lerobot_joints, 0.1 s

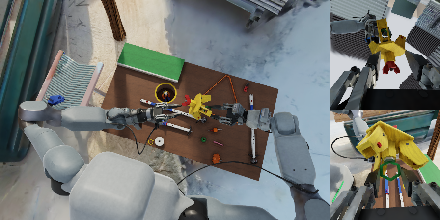R joints -126 -17 72 92 79 15 -72, 401 -190 546, -3 94 -33, 100 1 -6, 36. L joints 19 -35 62 -112 106 37 -17, 373 -69 518, 37 -89 26, 90 27 -35, 43. Camera 115 -83 1541, 23 7 -97, 30 -95 0
{"right_j1.pos": -126.2, "right_j2.pos": -16.6, "right_j3.pos": 71.8, "right_j4.pos": 91.8, "right_j5.pos": 79.2, "right_j6.pos": 15.4, "right_j7.pos": -71.6, "right_grip.pos": 35, "left_j1.pos": 18.5, "left_j2.pos": -34.8, "left_j3.pos": 61.8, "left_j4.pos": -111.8, "left_j5.pos": 106.2, "left_j6.pos": 36.5, "left_j7.pos": -16.5, "left_grip.pos": 42}

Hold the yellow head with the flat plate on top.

{"right_j1.pos": -126.2, "right_j2.pos": -16.6, "right_j3.pos": 71.8, "right_j4.pos": 91.8, "right_j5.pos": 79.2, "right_j6.pos": 15.4, "right_j7.pos": -71.6, "right_grip.pos": 0, "left_j1.pos": 29.4, "left_j2.pos": -41.2, "left_j3.pos": 55.5, "left_j4.pos": -107.3, "left_j5.pos": 106.3, "left_j6.pos": 41.2, "left_j7.pos": -19.0, "left_grip.pos": 42}
